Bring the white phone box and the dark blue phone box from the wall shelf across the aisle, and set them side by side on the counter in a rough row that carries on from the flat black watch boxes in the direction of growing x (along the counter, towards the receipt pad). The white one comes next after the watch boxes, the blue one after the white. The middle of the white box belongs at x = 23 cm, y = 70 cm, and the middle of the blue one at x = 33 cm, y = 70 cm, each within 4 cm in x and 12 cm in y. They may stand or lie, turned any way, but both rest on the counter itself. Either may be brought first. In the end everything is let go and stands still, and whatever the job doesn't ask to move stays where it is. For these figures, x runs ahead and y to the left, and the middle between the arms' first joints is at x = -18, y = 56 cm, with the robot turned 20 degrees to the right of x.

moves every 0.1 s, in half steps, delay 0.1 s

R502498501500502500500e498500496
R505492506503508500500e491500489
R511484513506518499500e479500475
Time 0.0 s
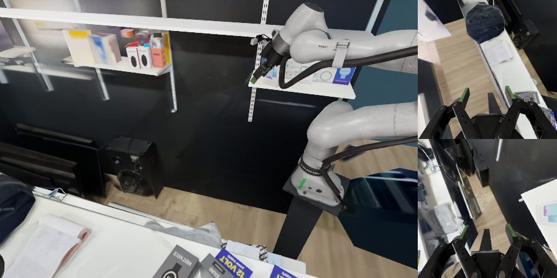C539 R553612492461587530561500579091e663570388 L393609279460586532559498581090e524570203

R518472520510530497500e463500459
R526460529514544495500e446502441
R533448534519554494500e429504428
R537442537522564494500e413506419
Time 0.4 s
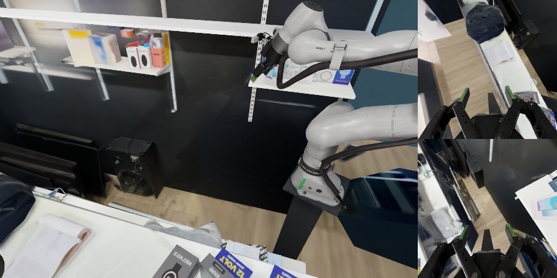C539 R555609494467587537571497570091e659570384 L393609279460586532559498581090e524570203

R541438539525570493500e396510415
R542440538529576494500e382512414
R540442537532582494500e367516418
R539448535535586493500e353520423
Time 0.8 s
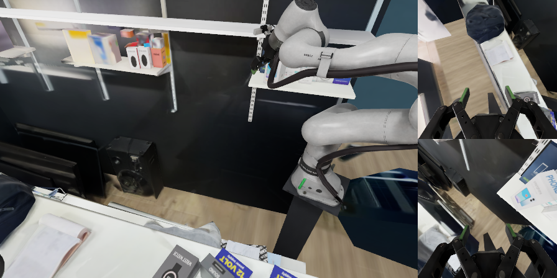C539 R559602499484582555590489542091e645571373 L393609279460586532559498581090e524570203

R534454535536588494500e341524434
R531464535537588493500e330526445
R527476537540586492500e322530459
R523488539542584493500e318534474
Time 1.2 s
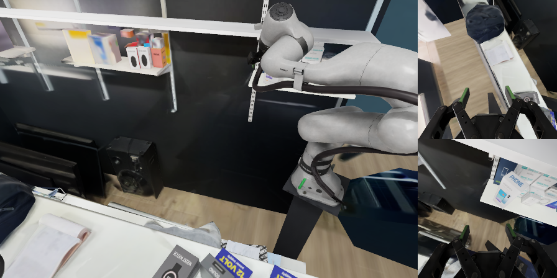C539 R562598505512571570599484500091e623574364 L393609279460586532559498581090e524570203

R519500541543580492500e319538490
R520512544544576490500e323542505
R519524546544572490500e328544519
R520534547543566489500e337546530
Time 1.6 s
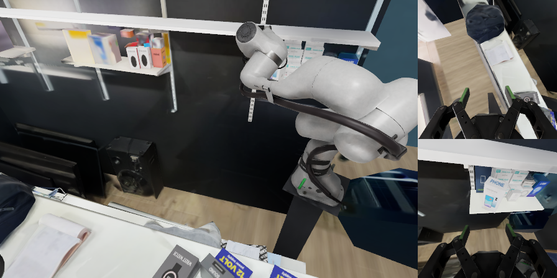C539 R564601512541555573591485460091e599578362 L393609279460586532559498581090e524570203

R520542547543560489500e349546538
R523548546538554488500e363546546
R523550544535548489500e378544549
R523548539533542489500e394542551
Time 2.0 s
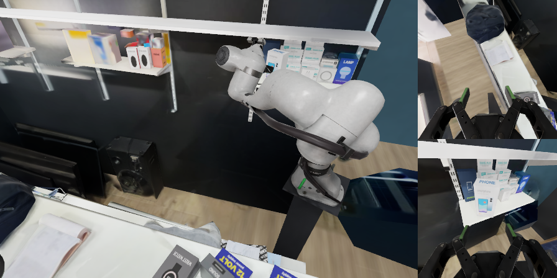C539 R567611519563540567575491434091e578583367 L393609279460586532559498581090e524570203

R521542535528534488500e410538549
R517536527524528490500e427534543
R513524519519522491500e444528533
R507510510515516493500e461522523
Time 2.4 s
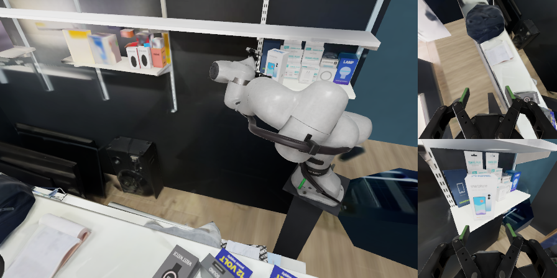C539 R571620525574531560563497423091e566587374 L393609279460586532559498581090e524570203

R502498504510510493500e475516514
R498490499509508494500
R497486498506506495500
R497486498505506496500
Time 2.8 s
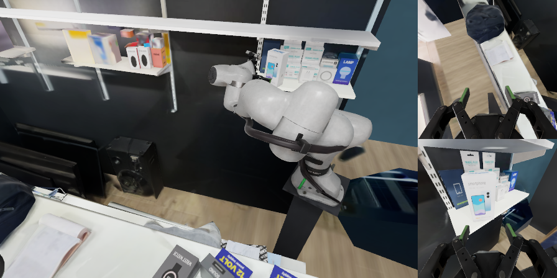C539 R572622526577528558560499420091e562588376 L393609279460586532559498581090e524570203

R498486499505504496500
R498488499504504495500
R498488499504504495500
R498488499504504495500
R498488499504504495500
R498488499504504495500
R497490500505504496500
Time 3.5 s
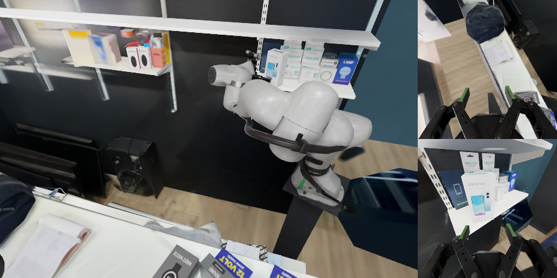C539 R572622526577527558560499420091e562589376 L393609279460586532559498581090e524570203

R499492502
R499496502
hold
hold
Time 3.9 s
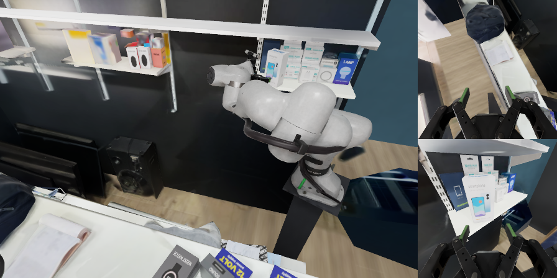C539 R571621526578525557559500419091e561590377 L393609279460586532559498581090e524570203

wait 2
R516502526504506495500
R531504552505510489500
R536506563505512489500
R539506568506508492500
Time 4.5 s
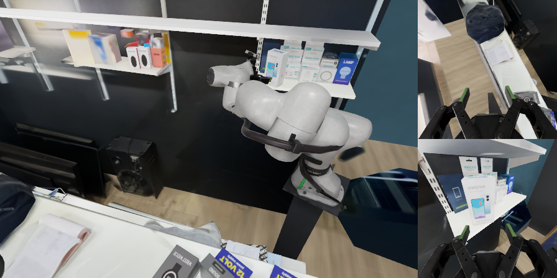C539 R574621528581522555556500417091e558590379 L393609279460586532559498581090e524570203

R535502565505504494500
R528500553
R522500541
R514500532503496500500
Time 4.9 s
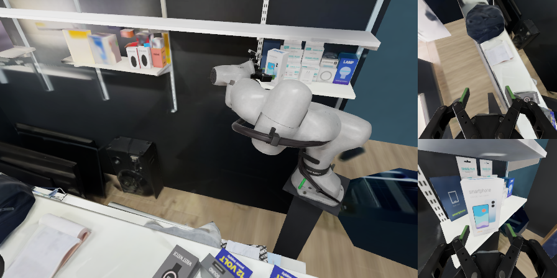C539 R580622537584518551552499414091e551593388 L393609279460586532559498581090e524570203

R510500527
R508500523
R509500521
R509502521
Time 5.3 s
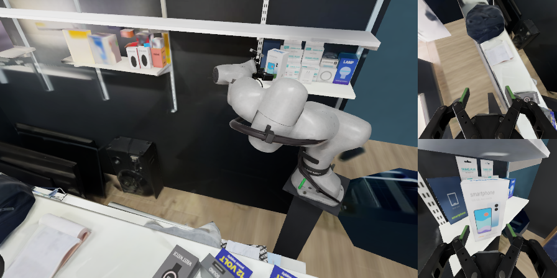C539 R583622540584517551552499414091e549593390 L393609279460586532559498581090e524570203

R511502523
R512502521
R508502516
R505502511
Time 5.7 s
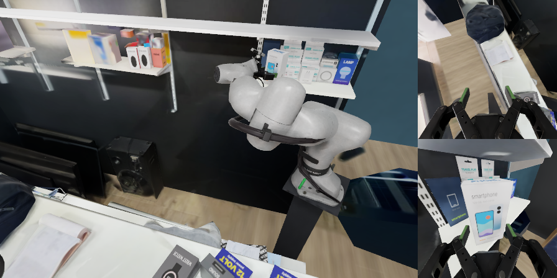C539 R585622542584517551552499414091e549593392 L393609279460586532559498581090e524570203

R501502508
R498502506
R501502506
R502502504
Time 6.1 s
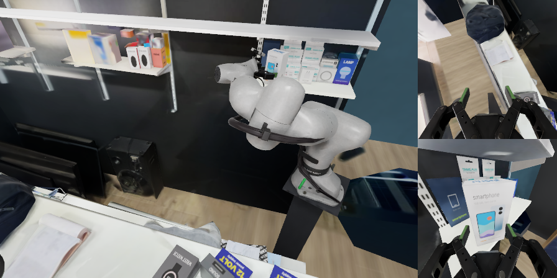C539 R585622543584517551552500415091e548593393 L393609279460586532559498581090e524570203

R503502502
R503502502
R503502502
R503502502
R503502502
R504502501
hold
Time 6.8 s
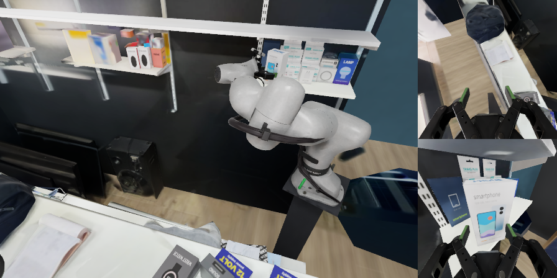C539 R585622544584517552553500415091e548593393 L393609279460586532559498581090e524570203

hold
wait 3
R507498488
R512498477
R516498472
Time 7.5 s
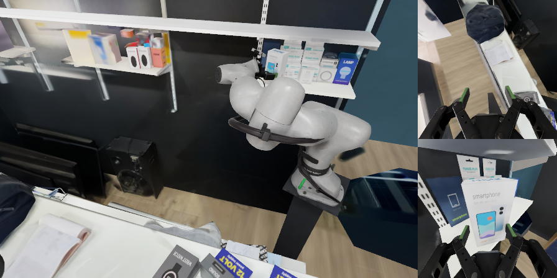C539 R586622543583517552553500415091e549593392 L393609279460586532559498581090e524570203

R517498473
R514498478500496500500
R513498482
R514498488500494500500
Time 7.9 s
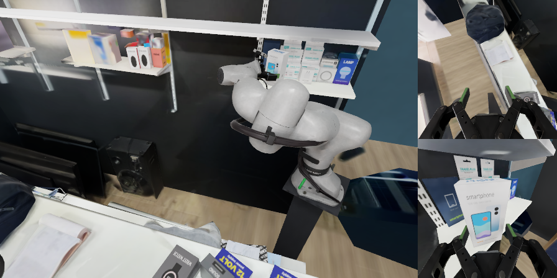C539 R587622541583517554554500416091e550593389 L393609279460586532559498581090e524570203

R513500492500490500500
R514500495500488500500
R514500495500486500500
R515500496500484500500
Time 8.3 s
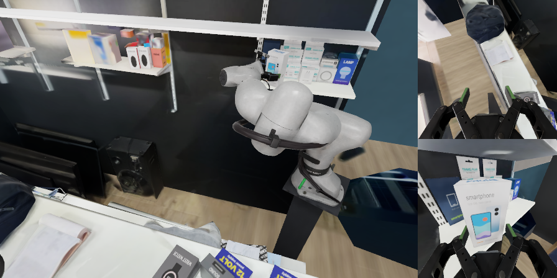C539 R587622541579517558559500419091e552593386 L393609279460586532559498581090e524570203

R517500497500484500500
R516500502500482500500
R516500505498482499500
R517500507498486499500
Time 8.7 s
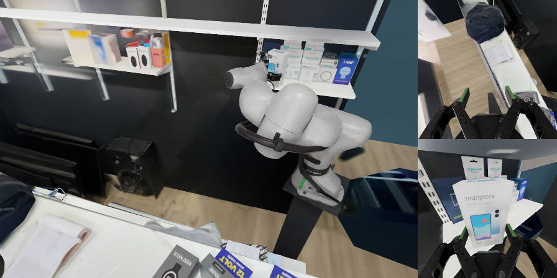C539 R588622542573517566567500425091e554593383 L393609279460586532559498581090e524570203

R515500511498490499500
R515498511
R512498514
R513498517
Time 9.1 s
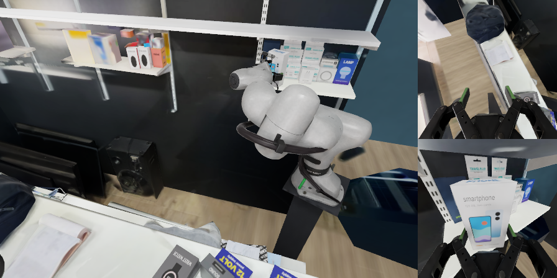C539 R589622543569517570571500430091e554594383 L393609279460586532559498581090e524570203

R512498514
R511498513
R506498509
R505498506
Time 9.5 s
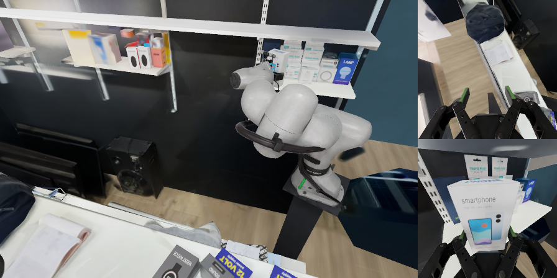C539 R590622545569517570571500430091e553594384 L393609279460586532559498581090e524570203

R504498505
R504498505
R504498505
R504498505
R504498505
R504498505
R504498505
R502498504
R500498503
hold
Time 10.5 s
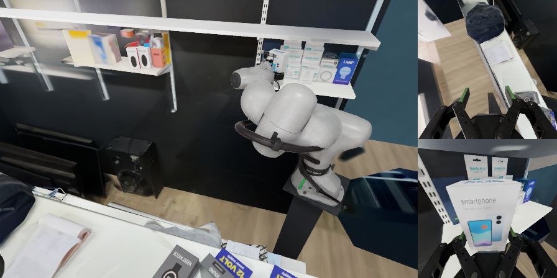C539 R591622545569517570571500430091e553594384 L393609279460586532559498581090e524570203

hold
hold
hold
hold
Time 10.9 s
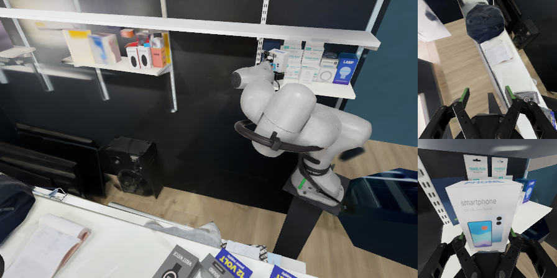C539 R591622546570517570571500429091e552594385 L393609279460586532559498581090e524570203

hold
hold
hold
hold
R498500499500500500460
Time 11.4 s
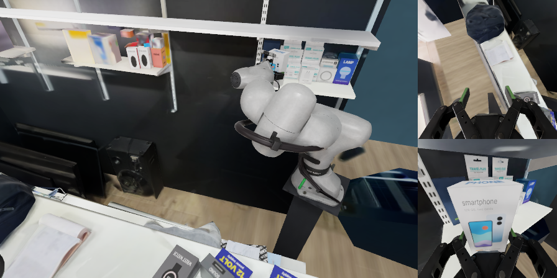C539 R591622546570517570571500430091e552594385 L393609279460586532559498581090e524570203

R498500499500500500460
R498500499500500500460
R498500499500500500460
R498500499500500500460
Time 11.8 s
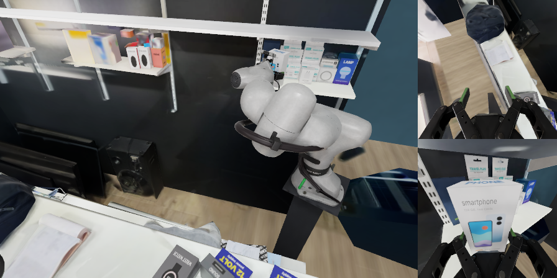C539 R591622546570517570571499429090e553594385 L393609279460586532559498581090e524570203

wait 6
R488490489
R476478478
R459472455499500502490
R446470438499498504490
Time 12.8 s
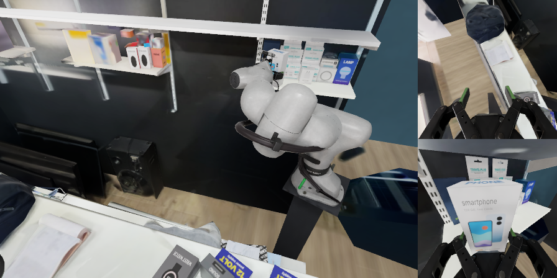C539 R589621544570516569571498429090e555593382 L393609279460586532559498581090e524570203

R457476447498498506490
R475482442491490513490
R494488444481484519490
R510494455481486519490
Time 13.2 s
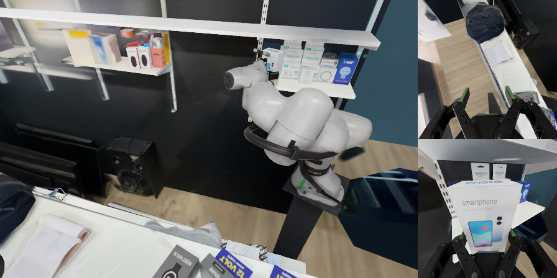C539 R581617536568518571573499431090e561592375 L393609279460586532559498581090e524570203

R519502454478484521490
R519510457479484519490
R519510460479484519490
R515510469484486515490
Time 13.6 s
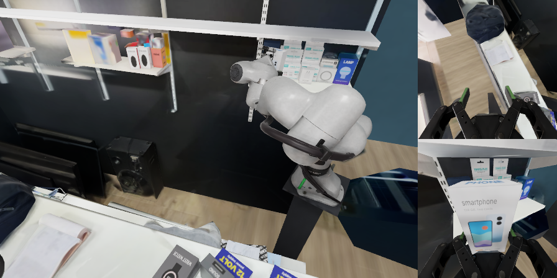C539 R582616530561529574577499437090e573586369 L393609279460586532559498581090e524570203

R513510475485488514490
R511510478487488511490
R510506480489490512490
R510504480489490512490
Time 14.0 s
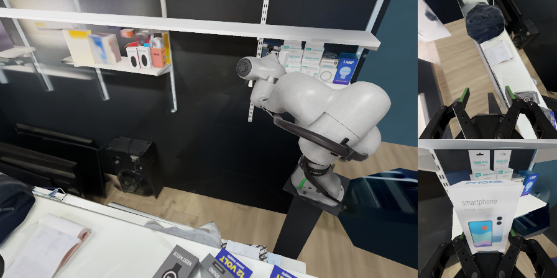C539 R583616526555537575581498441090e582582365 L393609279460586532559498581090e524570203

R509504477489490512490
R510504480490490510490
R508506486494492508490
R507506490495496506490
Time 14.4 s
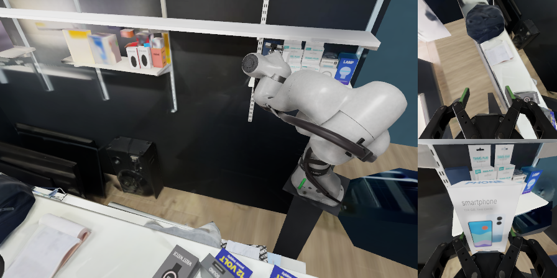C539 R584616524551542575583499444090e588581363 L393609279460586532559498581090e524570203

R506506495496498505490e520494497
R507502497
R506502499
R504502498
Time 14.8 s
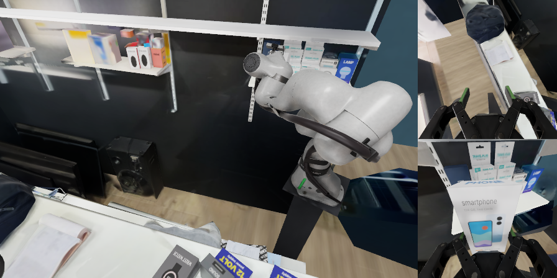C539 R584617523550544575583499445090e590580363 L393609279460586532559498581090e524570203

R504502498
hold
R501500498e512498497
R495502496498494503490e517496497
R484504495494492505490e521490498
R470506493490486507490e529484501
R455510490486482509490e536478504
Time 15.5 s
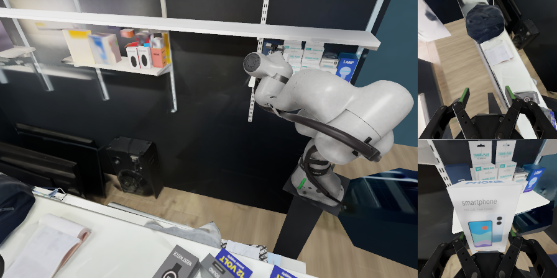C539 R583617523549545575584498446090e591580363 L393609279460586532559498581090e524570203

R441510489483478510490e541470508
R426512486479474512490e547462514
R411512483473470513490e550456519
R400514477471464513490e556450526
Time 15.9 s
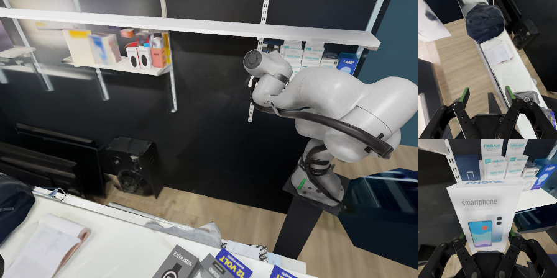C539 R575619520540552576589497455090e596577363 L393609279460586532559498581090e524570203

R391516473468460514490e561444532
R384516465465458514490e563440539
R376516457462454515490e565436547
R369516449459450515490e564434554
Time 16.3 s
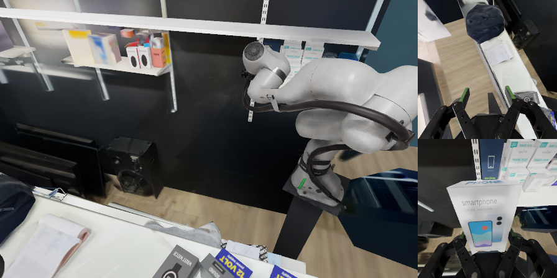C539 R560621516523564573596496474090e604571366 L393609279460586532559498581090e524570203

R362514442458444514490e564432561
R356512433458440514490e563432570
R355510424457438515490e558432580
R352506415457436515490e555432587
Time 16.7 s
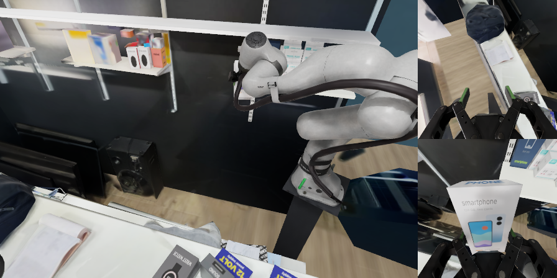C539 R540624506500578563600498502090e613563373 L393609279460586532559498581090e524570203

R352504407457432515490e549432595
R351500399457430518490e541434604
R353498393457428518490e532438610
R355496387459428519490e521440614
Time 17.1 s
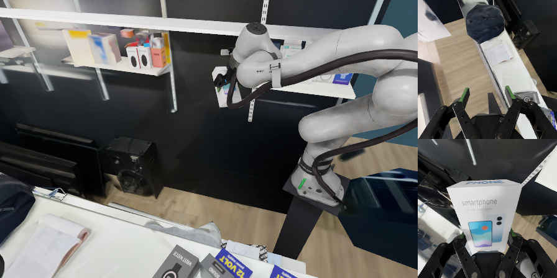C539 R519625490476588542593508536090e621555383 L393609279460586532559498581090e524570203

R357494384459426522490e509444617
R358492379461426523490e496450621
R363492376462428525490e483454621
R367490374464430526490e472460620
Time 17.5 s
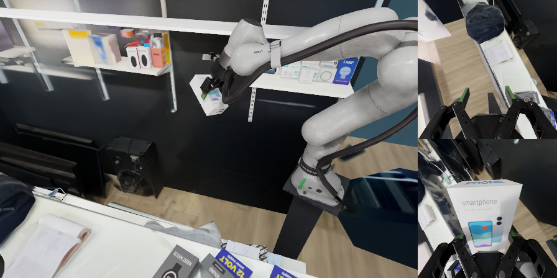C539 R499624470458590512571525566090e624549397 L393609279460586532559498581090e524570203

R371492371464432529490e459466618
R374494371466434530490e445472613
R377496373469436532490e432480607
R381500374471440533490e421486598
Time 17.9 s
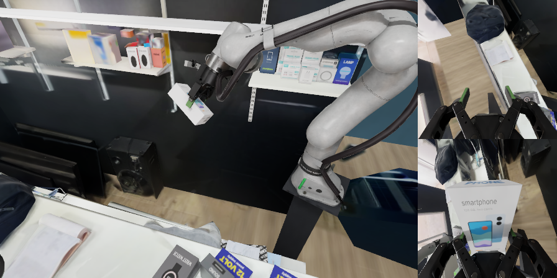C539 R480623445447581476534546582090e619544413 L393609279460586532559498581090e524570203

R385504376473444534490e411492589
R389512377475448534490e404500578
R392518380477454535490e396506565
R395526379480458535490e391512552
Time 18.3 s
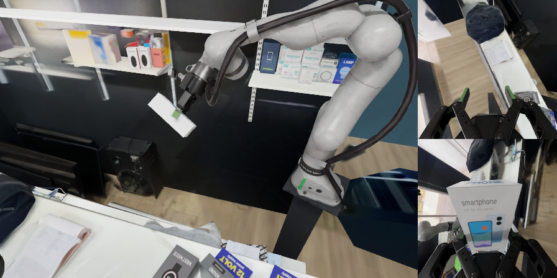C539 R467623426446569452503558581090e610543423 L393609279460586532559498581090e524570203

R399532380483462534490e389520538
R405540382485466534490e387524526
R409546384489470536490e386530514
R415552386491474536490e388536500
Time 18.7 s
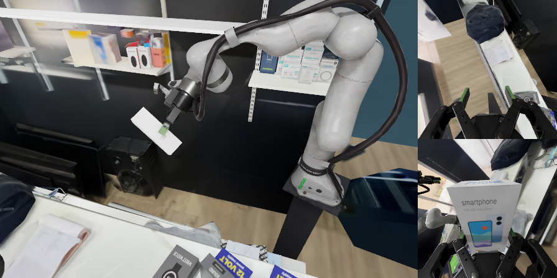C539 R454628403448553433470562573090e594546428 L393609279460586532559498581090e524570203

R419560387494478535490e391540487
R425566389497480535490e394544475
R431572391500482534490e401546465
R436576394504484532490e407550457
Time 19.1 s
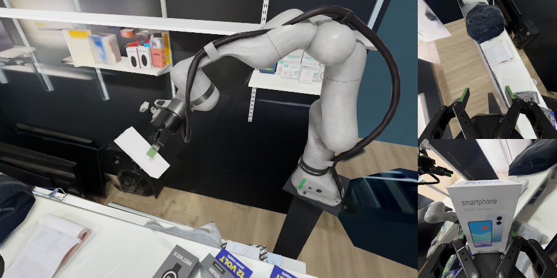C539 R446634385449542425451557566090e582550426 L393609279460586532559498581090e524570203

R444580397506488532490e415552450
R449580401506490532490e422554444
R456582404509492531490e430554439
R463582409510492530490e438554435
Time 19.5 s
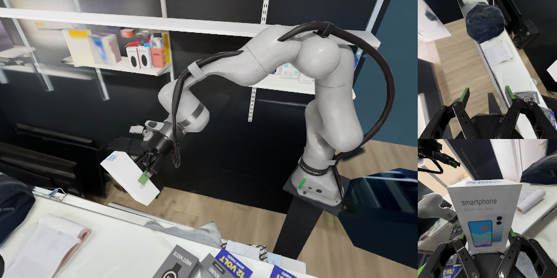C539 R439645364449534421433543561090e570557418 L393609279460586532559498581090e524570203

R468582415513494529490e447554434
R473580418513494529490e454554434
R476578424514496528490e459552433
R482576430516496526490e465552435
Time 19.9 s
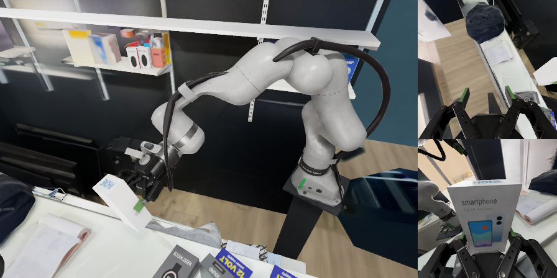C539 R437653350449530419425530559090e564563411 L393609279460586532559498581090e524570203

R484572437515496523490e473548438
R487566443515498523490e479546440
R488562452514498522490e483544445
R492558460513500519490e488540449
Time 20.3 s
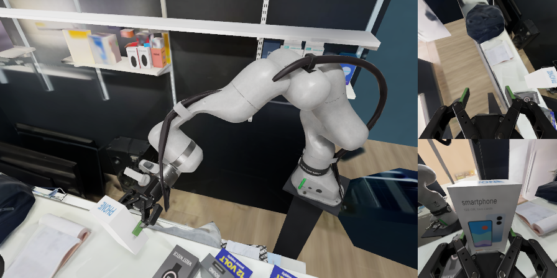C539 R436661337449528419419515556090e560569402 L393609279460586532559498581090e524570203

R494554468511500515490e490536456
R495548476511502513490e493530463
R493542485510502510490e494526468
R494536495508504506490e496520475
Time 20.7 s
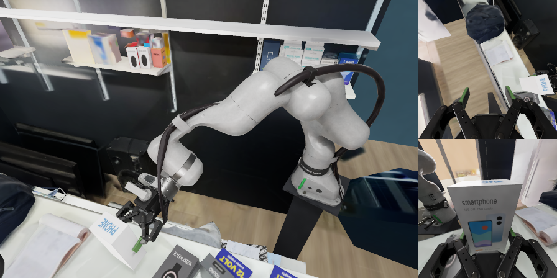C539 R437666329448526418416504554090e559573396 L393609279460586532559498581090e524570203

R492530504506504505490e497516480
R493526512504506501490e498512486
R493524517504506498490
R495522521502506497490
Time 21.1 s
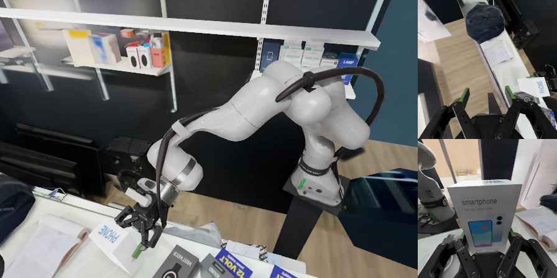C539 R436667327448526418416500554090e559575394 L393609279460586532559498581090e524570203

R495522521502506497490
R496522519502506497490
R497522518502506497490
R497522518502506497490
R497522518502506497490
R497522518502506497490
R497522518502506497490
